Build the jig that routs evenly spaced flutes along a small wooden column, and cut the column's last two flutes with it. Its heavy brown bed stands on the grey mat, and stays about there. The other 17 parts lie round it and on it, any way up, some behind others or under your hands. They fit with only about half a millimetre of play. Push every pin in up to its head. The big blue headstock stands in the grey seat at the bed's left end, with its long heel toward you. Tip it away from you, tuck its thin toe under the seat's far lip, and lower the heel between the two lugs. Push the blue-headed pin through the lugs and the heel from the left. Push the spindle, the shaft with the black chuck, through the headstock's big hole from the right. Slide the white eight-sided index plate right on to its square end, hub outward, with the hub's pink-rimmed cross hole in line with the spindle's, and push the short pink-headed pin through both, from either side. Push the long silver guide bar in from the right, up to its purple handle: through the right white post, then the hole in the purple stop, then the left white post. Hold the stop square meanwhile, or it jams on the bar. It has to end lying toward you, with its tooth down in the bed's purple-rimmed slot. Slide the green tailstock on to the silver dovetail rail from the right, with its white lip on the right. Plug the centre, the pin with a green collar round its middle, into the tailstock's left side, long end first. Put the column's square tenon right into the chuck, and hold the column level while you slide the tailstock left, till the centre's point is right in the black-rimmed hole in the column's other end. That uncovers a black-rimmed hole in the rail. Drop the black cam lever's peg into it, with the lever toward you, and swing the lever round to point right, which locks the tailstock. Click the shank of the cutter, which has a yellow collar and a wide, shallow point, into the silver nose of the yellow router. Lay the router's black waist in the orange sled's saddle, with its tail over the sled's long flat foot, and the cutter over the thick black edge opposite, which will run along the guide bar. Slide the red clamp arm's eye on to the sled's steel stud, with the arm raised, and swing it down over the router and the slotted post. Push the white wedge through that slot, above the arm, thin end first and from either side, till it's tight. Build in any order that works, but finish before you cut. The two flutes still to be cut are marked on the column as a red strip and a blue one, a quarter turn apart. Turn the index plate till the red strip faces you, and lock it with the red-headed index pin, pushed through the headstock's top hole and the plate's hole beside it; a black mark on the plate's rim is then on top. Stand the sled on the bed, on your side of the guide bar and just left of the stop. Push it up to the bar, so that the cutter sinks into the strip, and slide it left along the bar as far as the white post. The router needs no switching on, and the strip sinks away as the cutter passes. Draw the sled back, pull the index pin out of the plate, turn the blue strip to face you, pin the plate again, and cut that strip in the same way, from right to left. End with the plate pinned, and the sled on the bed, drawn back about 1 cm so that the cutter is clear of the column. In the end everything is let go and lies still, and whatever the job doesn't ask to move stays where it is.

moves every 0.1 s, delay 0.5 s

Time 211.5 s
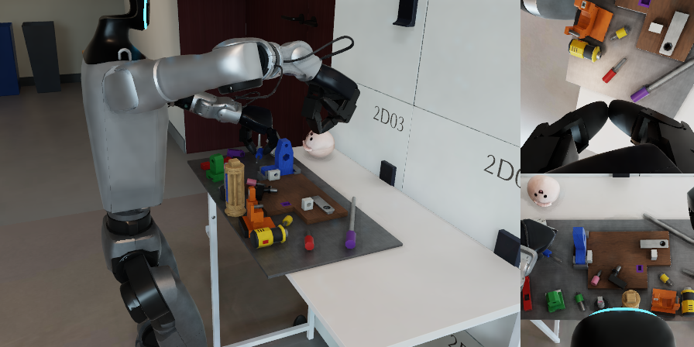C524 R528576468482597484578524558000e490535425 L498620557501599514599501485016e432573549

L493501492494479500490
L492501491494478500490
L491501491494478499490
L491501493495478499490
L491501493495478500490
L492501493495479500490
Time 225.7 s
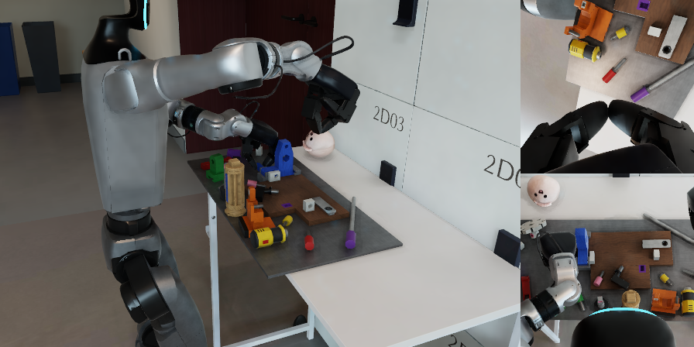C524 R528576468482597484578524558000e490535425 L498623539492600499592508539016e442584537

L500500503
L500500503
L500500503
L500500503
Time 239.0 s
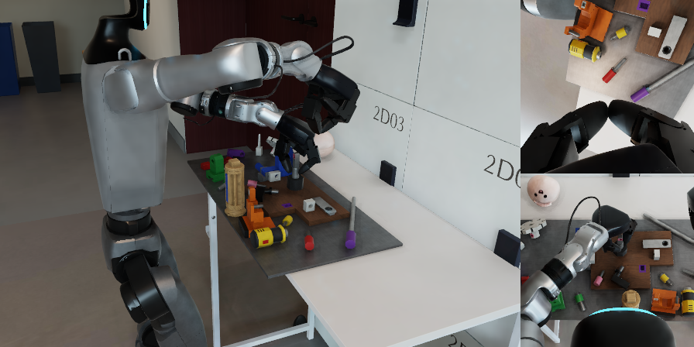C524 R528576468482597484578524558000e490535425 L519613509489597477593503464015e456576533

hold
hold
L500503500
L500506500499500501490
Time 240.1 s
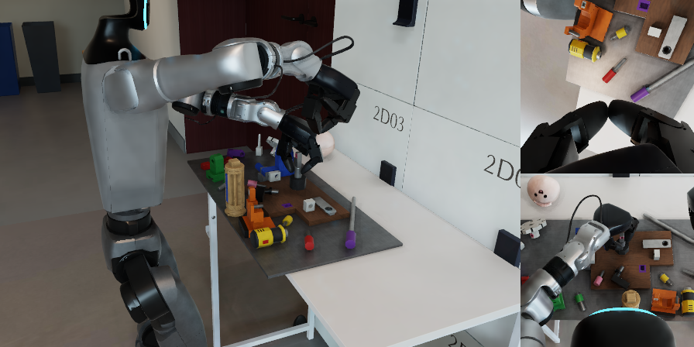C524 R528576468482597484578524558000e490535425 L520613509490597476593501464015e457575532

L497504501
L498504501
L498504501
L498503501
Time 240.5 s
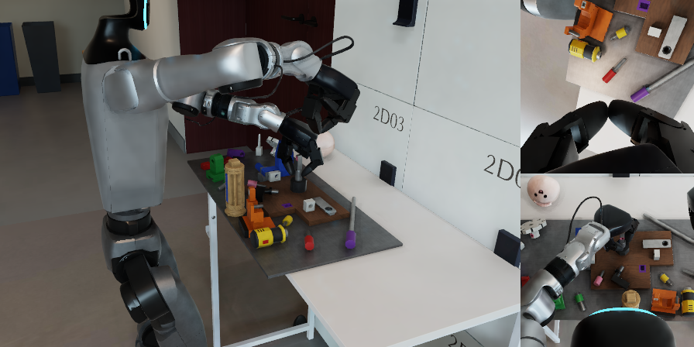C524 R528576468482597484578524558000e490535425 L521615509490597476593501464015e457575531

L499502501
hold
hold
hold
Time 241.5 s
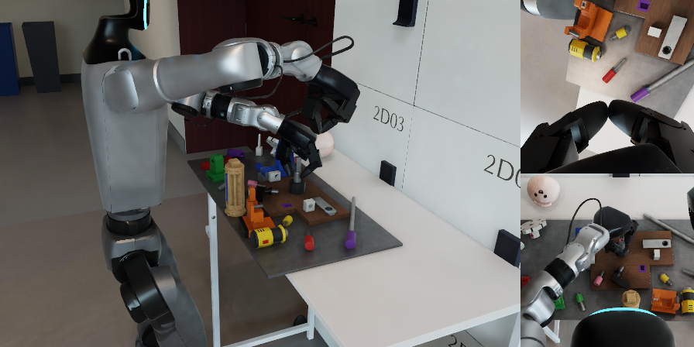C524 R528576468482597484578524558000e490535425 L520616509489596476593502464015e457576531

L500500500500500500507
L500500500500500500506
L500500500500500500505
L500500500500500500505
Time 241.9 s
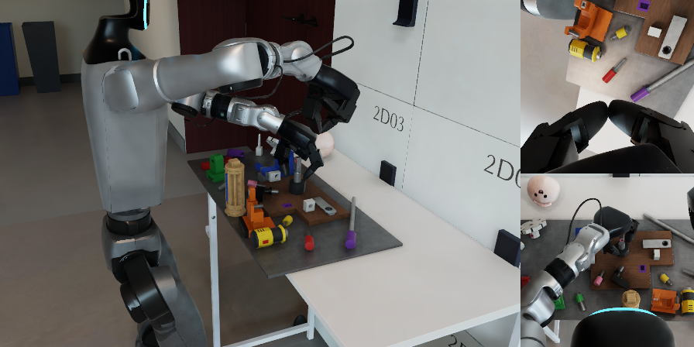C524 R528576468482597484578524558000e490535425 L520616509489596476593502464033e457576531

L498492496500500500505
L497484491500500500505
L496478488
L496477488
L498484494
L500491498
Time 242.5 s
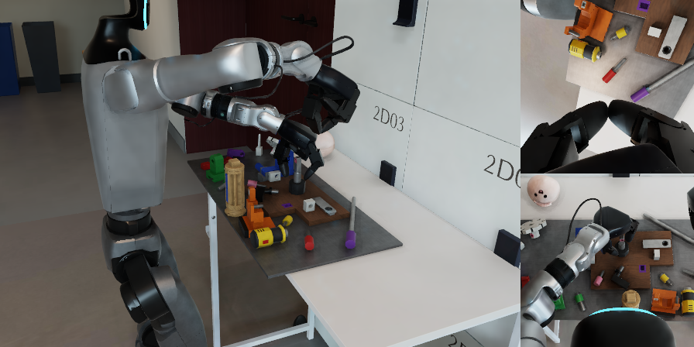C524 R528576468482597484578524558000e490535425 L520616509489596476593502464036e457576531

L501496500
L502496501
L501497501
L501497501
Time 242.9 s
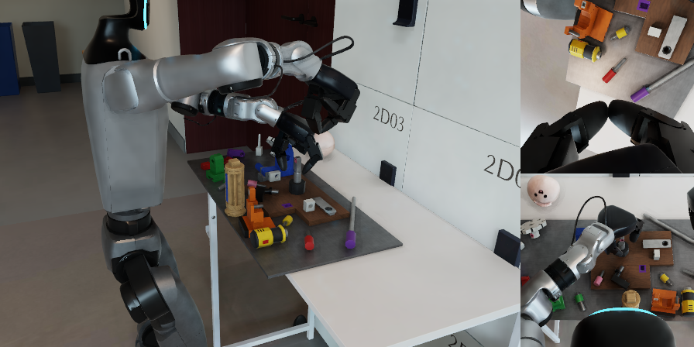C524 R528576468482597484578524558000e490535425 L518610505488596476593502463036e457575532

L501497501
L501498500
hold
hold
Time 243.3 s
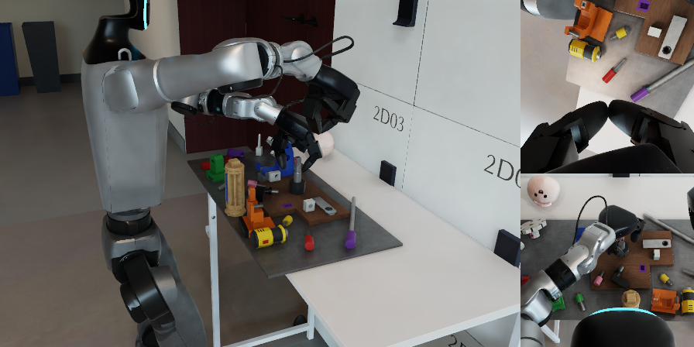C524 R528576468482597484578524558000e490535425 L518609504488596476593503464036e457575532

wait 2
L500501500506503495500
L499502500512505490500
L498503499516507487505
L496506500517507487505
L496506501517507486505
L496506501517507486505
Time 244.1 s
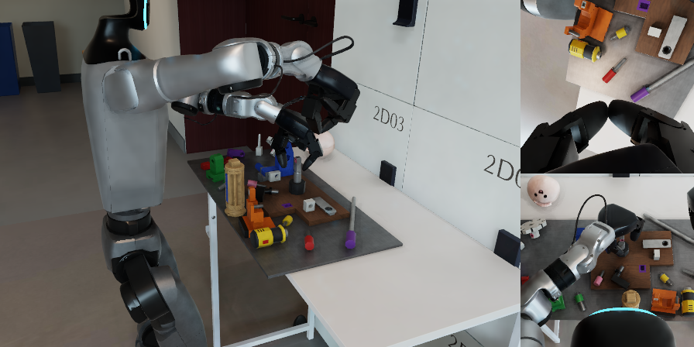C524 R528576468482597484578524558000e490535425 L518608505490597477593501464036e456575533

L497505500517508486505
L497504500517508486505
L496504501517507486505
L496504500517507486505
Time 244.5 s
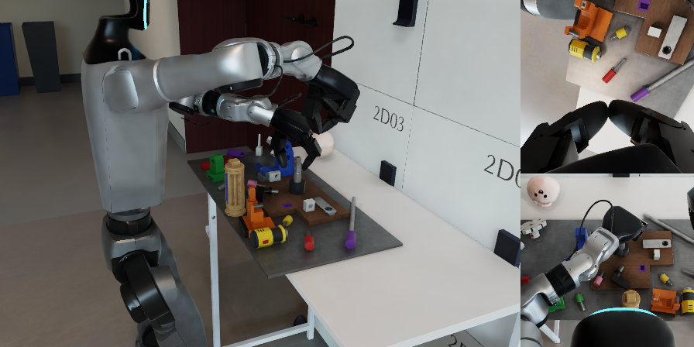C524 R528576468482597484578524558000e490535425 L518608505503600494590495456036e455576534

L496504500517507485505
L496504500518507485505
L496504501518507486505
L496503501517508486505
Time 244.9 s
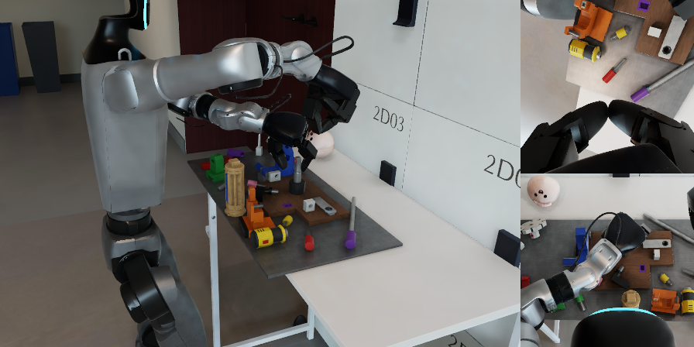C524 R528576468482597484578524558000e490535425 L518609505520597513584490446037e453577535

L496504501517508486505
L496505501517507486505
L496506501517507486505
L496507500517507486505
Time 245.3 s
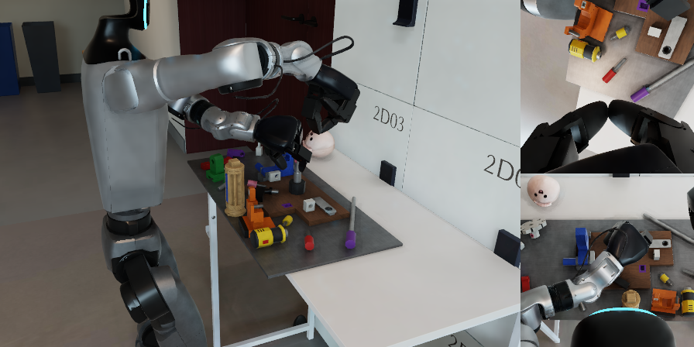C524 R528576468482597484578524558000e490535425 L518609505539587529577487437037e451578535

L496508500517507486505
L496510500518507486505
L495511500518507486505
L495513501518507486505
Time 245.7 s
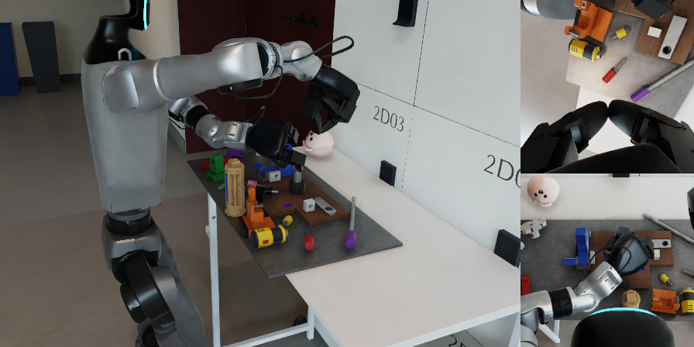C524 R528576468482597484578524558000e490535425 L517609506556572541568488428038e450580535

L495513501517507487505e503505490
L495514501517507487505e505504488
L495512501512505492505
L496509503506502497500
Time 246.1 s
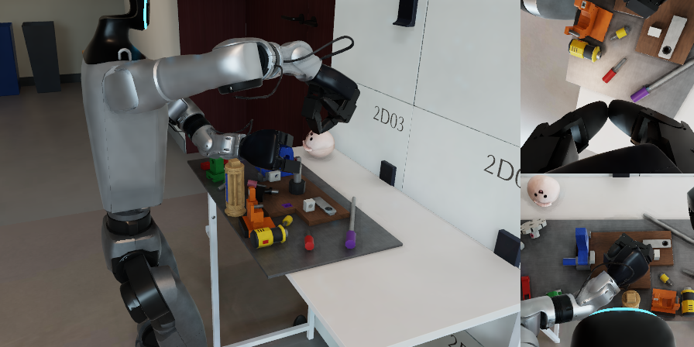C524 R528576468482597484578524558000e490535425 L517610506573548549559493419038e449582533

L496506503
L497505501
L497505501
L497505500
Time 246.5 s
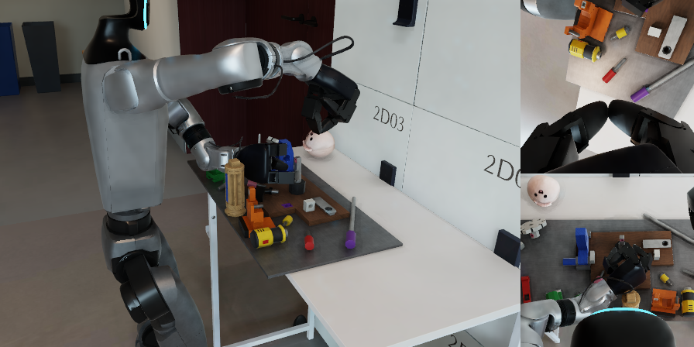C524 R528576468482597484578524558000e490535425 L517612505582529549552498414039e450583531

L498504501
L498504500
L499503500
L499502501
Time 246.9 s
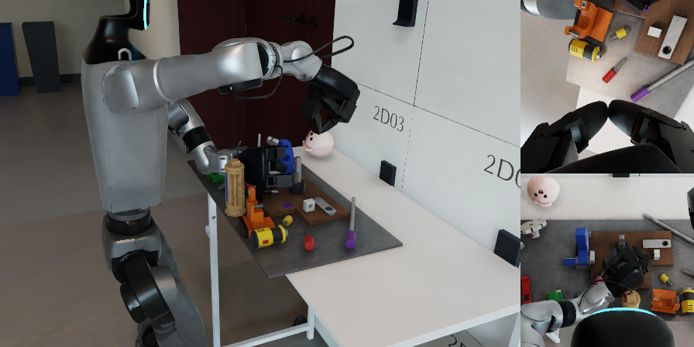C524 R528576468482597484578524558000e490535425 L516613506583526549551500414039e450584530

hold
hold
L504502502
L508503504
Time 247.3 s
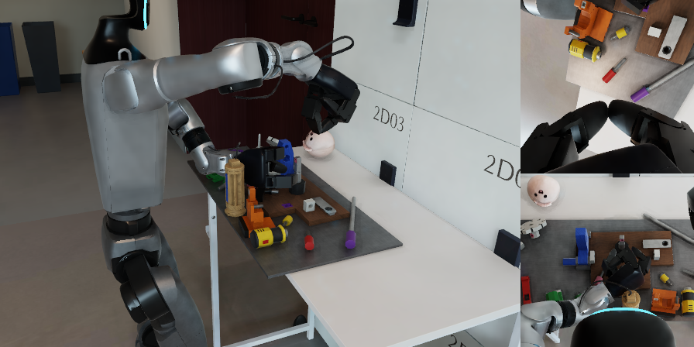C524 R528576468482597484578524558000e490535425 L516613506583526549551501414039e450584530

L509503507
L508503507
L507503507
L506502507e507497495
L506502507e507497496
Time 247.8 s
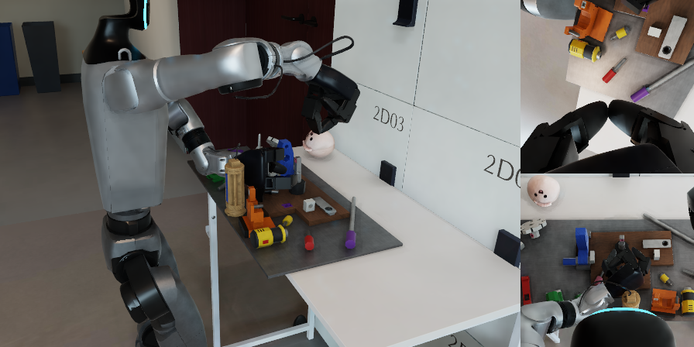C524 R528576468482597484578524558000e490535425 L517614506584526548550500413039e450584529

L506502507
L506501506
L505499504500499499487
L503499503500499499487
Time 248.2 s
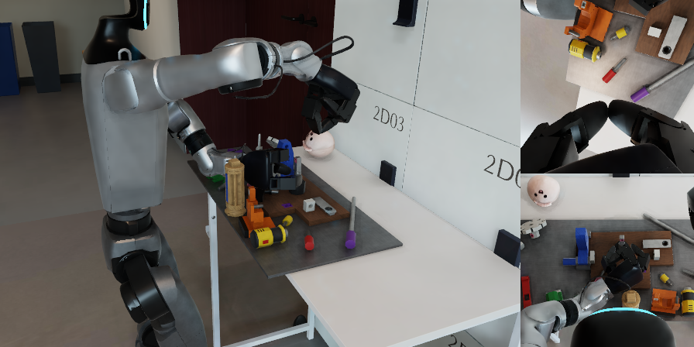C524 R528576468482597484578524558000e490535425 L519615507584526549550500413039e451585528

L502499503500499500491
L501500502500499500495
L501500502
L501499502
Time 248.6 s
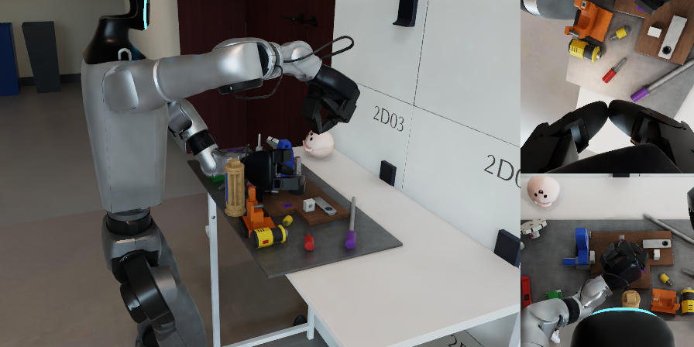C524 R528576468482597484578524558000e490535425 L520616509584526548550500413039e452584526

hold
L500500500500500500471
L500500499500501500471
L501500499500501500480
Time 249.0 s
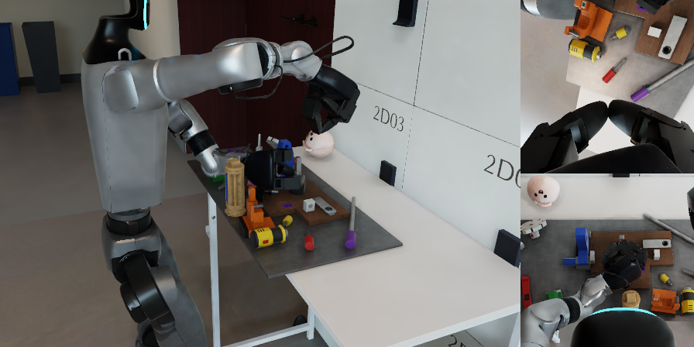C524 R528576468482597484578524558000e490535425 L521616509583526549551500414031e452584526

L500500499500500500488
L500500501501500500488
L500500501501500500488
hold
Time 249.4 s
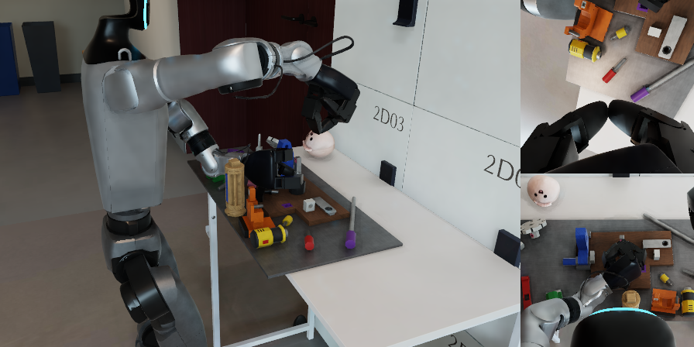C524 R528576468482597484578524558000e490535425 L521616509583526549551500414015e452584526

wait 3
L500489500
L500478500
L499476496494499502490
L498482491488497505490
L499487492484494508490
L501487495482492509490
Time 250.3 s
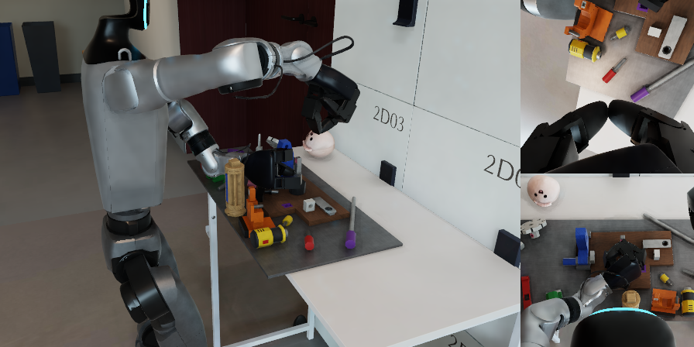C524 R528576468482597484578524558000e490535425 L521615510583526549551500414015e452584527

L501488496480491510490
L501488496480491510490
L502488496480491509490
L502488495480492509490
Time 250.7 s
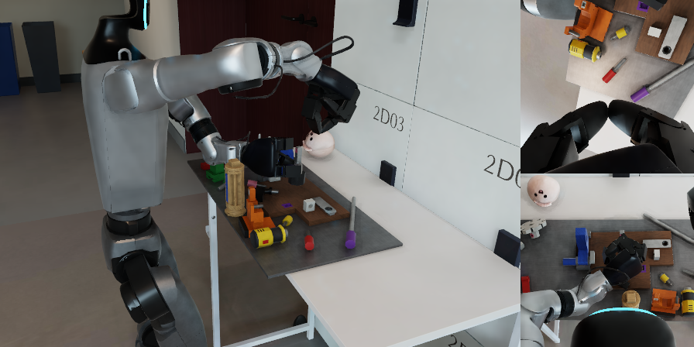C524 R528576468482597484578524558000e490535425 L520609509580534550554496416015e454578532

L502490496480492509490
L502491496480492509490
L503492496480491508490
L503492496480491508490
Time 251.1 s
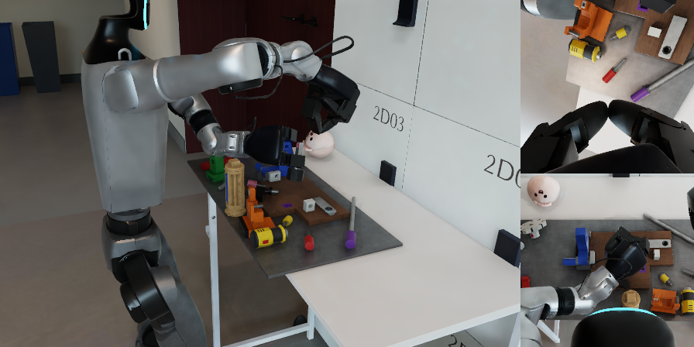C524 R528576468482597484578524558000e490535425 L520607508570552549563488423015e455576534

L502493495480491508490
L501494495480492509490
L501495495480492509490
L501496495480491509490
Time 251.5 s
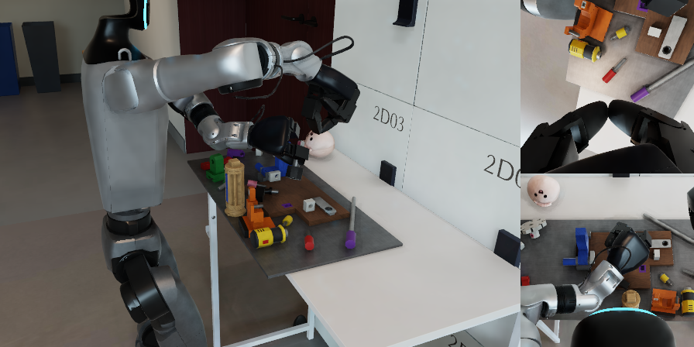C524 R528576468482597484578524558000e490535425 L520605507555572542574481435015e455575534

L502496495480491509490
L502495495480491508490
L502495496480491508490
L501496495479491508490
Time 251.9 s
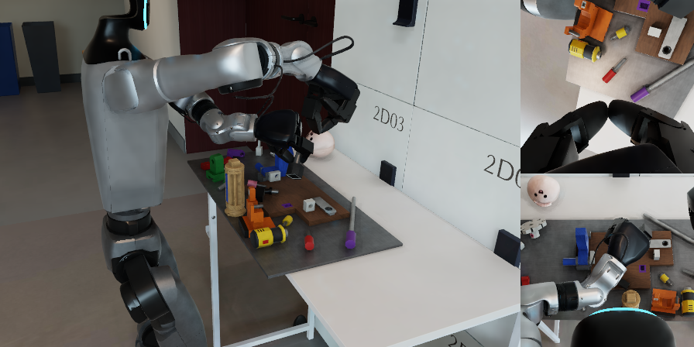C524 R528576468482597484578524558000e490535425 L520605506544584532581477447015e456575534

L501498496479491509490
L502500497480491509490
L502504498481491509490
L502507497481491509490
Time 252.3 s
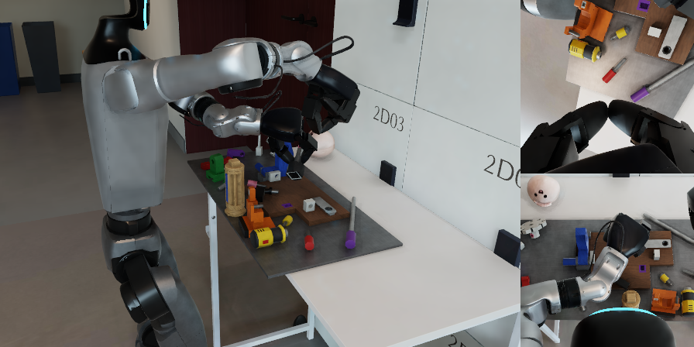C524 R528576468482597484578524558000e490535425 L520605504530594517589478461015e456576533

L502511497480491509490
L502513497480491508490
L502514498482491507490
L503513498485492506490
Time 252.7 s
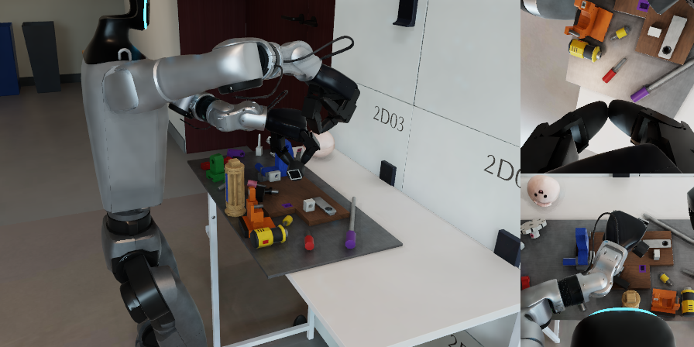C524 R528576468482597484578524558000e490535425 L520606503518598497595482475015e456577531

L503511498487494505490
L502506498491497502490
L502504498493497501490
L502503498494497501490
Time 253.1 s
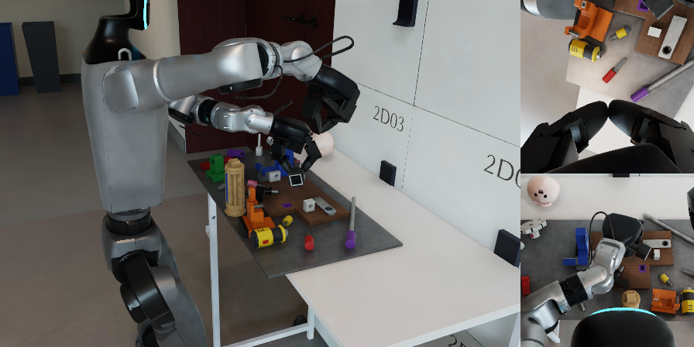C524 R528576468482597484578524558000e490535425 L519611501507597477599490489015e456580528

L502505499493497502490
L502505497492497502490
L502506497492497502490
L501504497494498502490
